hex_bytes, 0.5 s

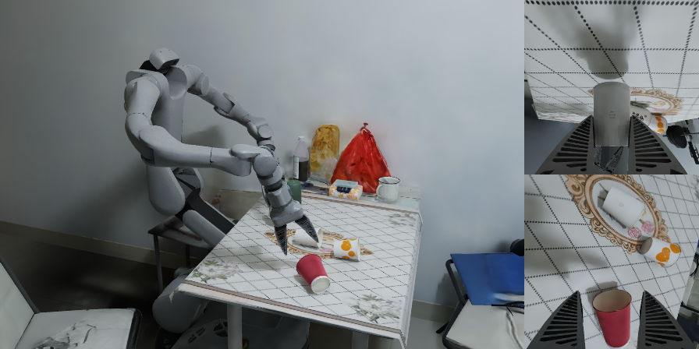R 126 771 1435, 37 92 13, 92 -38 7, 101. L 60 780 1810, 15 58 -80, 98 1 18, 59. Camera 878, 0 34 94, 100 0 0

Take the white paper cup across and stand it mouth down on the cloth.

6588378228936956FB24C8DF8008988008008008BB
